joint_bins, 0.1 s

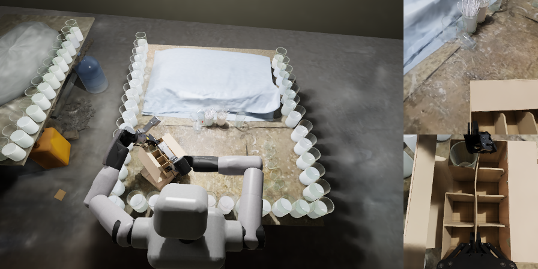R joints 81 12 -97 -98 128 32 -58, 397 131 148, 36 31 -88, 66 -76 0, 1. L joints -43 45 36 -82 -14 51 -56, 552 226 148, 37 -43 -82, -76 -65 0, 1. Camera -105 -32 1320, 52 -1 -85, 3 -100 2

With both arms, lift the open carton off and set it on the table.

128 132 128 127 127 129 130 0 129 125 127 127 128 130 132 0
